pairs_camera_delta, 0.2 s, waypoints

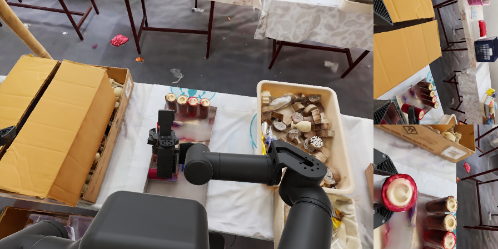R -91 27 829, -18 -28 94, 98 3 19, 43. L -443 -21 544, 46 -34 82, 83 50 -26, 108. Camera 923, 0 -45 -89

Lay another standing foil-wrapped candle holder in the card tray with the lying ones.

R: position x=+0 y=+47 z=-23 rotation rx=-6.1 ry=-5.0 rz=+5.7 grip=-17
